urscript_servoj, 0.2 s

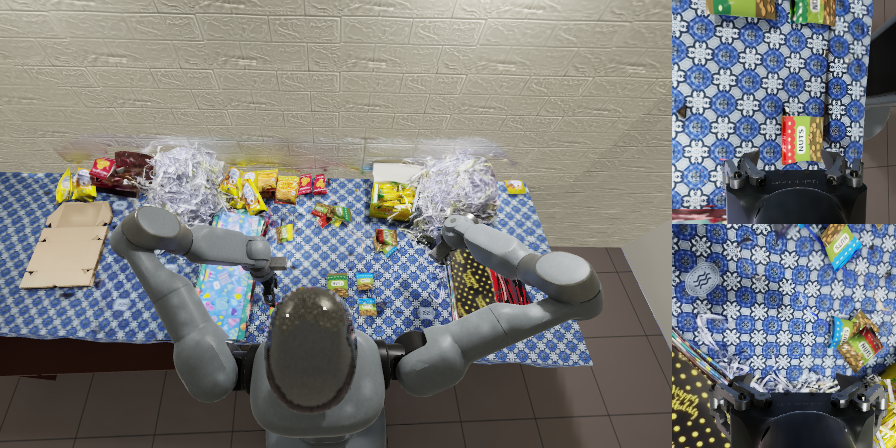R joints 75 32 -143 107 -2 12 -36, 420 -404 159, 21 6 -98, 70 69 19, 102. L joints -46 -57 124 -112 -69 29 26, 299 172 74, -19 -10 -98, -98 1 19, 79. Camera -90 -27 1339, 48 -3 -88, -4 -100 1
servoj([1.3040, 0.5515, -2.5039, 1.8634, -0.0330, 0.2172, -0.6283]) # right
rq_move(1) # right
servoj([-0.7995, -0.9969, 2.1707, -1.9498, -1.2031, 0.5089, 0.4584]) # left
rq_move(58) # left

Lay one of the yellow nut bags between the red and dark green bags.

rq_move(0) # right
servoj([-0.8301, -1.0637, 2.1939, -1.8708, -1.2587, 0.4679, 0.4871]) # left
rq_move(54) # left
